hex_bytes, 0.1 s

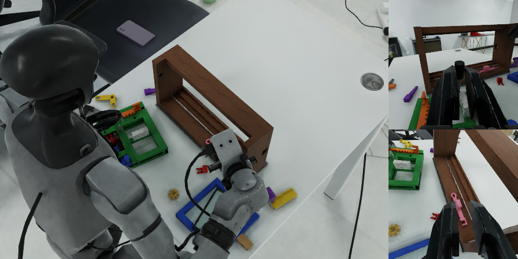R 60 904 546, -26 46 85, 90 -19 38, 16. L -184 929 646, 93 -19 32, 33 5 -94, 10. Camera 1054, 0 84 55, 100 0 0

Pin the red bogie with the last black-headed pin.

800800800800800800CD27C37A279C8AC79C7F1FFF
